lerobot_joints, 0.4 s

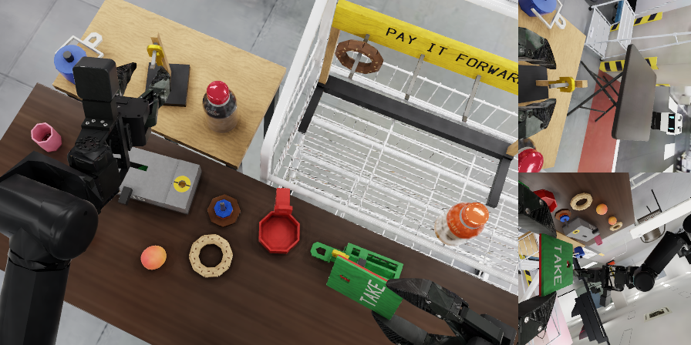R joints -19 -66 47 -111 19 -42 5, 305 -31 240, 11 99 -13, 41 7 91, 72. L joints 6 20 21 -124 39 57 20, 514 430 151, 83 23 -50, 27 -96 1, 41. Camera 190 89 985, 27 12 -96, 40 -92 0
{"right_j1.pos": -19.0, "right_j2.pos": -65.8, "right_j3.pos": 46.8, "right_j4.pos": -111.1, "right_j5.pos": 18.7, "right_j6.pos": -42.0, "right_j7.pos": 5.0, "right_grip.pos": 76, "left_j1.pos": 6.3, "left_j2.pos": 19.8, "left_j3.pos": 21.0, "left_j4.pos": -124.2, "left_j5.pos": 39.1, "left_j6.pos": 57.2, "left_j7.pos": 20.0, "left_grip.pos": 43}

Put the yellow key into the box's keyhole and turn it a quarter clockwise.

{"right_j1.pos": -19.0, "right_j2.pos": -65.9, "right_j3.pos": 46.8, "right_j4.pos": -111.1, "right_j5.pos": 18.5, "right_j6.pos": -42.0, "right_j7.pos": 5.0, "right_grip.pos": 62, "left_j1.pos": 2.3, "left_j2.pos": 17.7, "left_j3.pos": 17.8, "left_j4.pos": -120.3, "left_j5.pos": 36.4, "left_j6.pos": 55.9, "left_j7.pos": 23.7, "left_grip.pos": 44}
